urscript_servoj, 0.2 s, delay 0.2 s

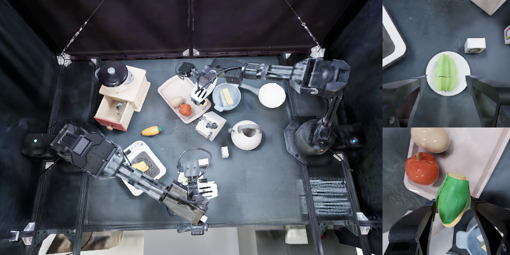R joints -25 18 3 7 55 5, 172 -24 78, 0 23 -97, 84 -52 -12, 44. L joints -30 41 -31 23 100 -127, -163 20 93, 50 8 -86, 12 -99 -2, 53. Camera -275 18 974, 34 -1 -94, -3 -100 0
servoj([-0.4348, 0.3227, 0.0607, 0.1284, 0.9550, 0.0836]) # right
rq_move(77) # right
servoj([-0.5183, 0.7141, -0.5449, 0.4085, 1.7366, -2.2148]) # left
rq_move(39) # left

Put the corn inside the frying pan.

servoj([-0.4395, 0.3010, 0.0549, 0.1250, 0.9656, 0.0908]) # right
rq_move(255) # right
rq_move(33) # left
